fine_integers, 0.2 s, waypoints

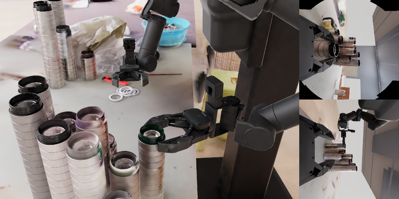R 285 15 187, -4 98 18, 100 4 0, 83. L 224 350 218, 92 40 0, 40 -92 0, 76. Camera 255 939 695, -4 -85 -53, -100 4 1
28535,1476,18725,-10465,-10978,-12538,8345,22384,34992,21831,-19929,-4133,-20037,7622

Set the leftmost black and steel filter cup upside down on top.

28564,1472,18728,-10461,-10972,-12543,8344,21233,34456,21908,-19917,-4112,-20056,7558
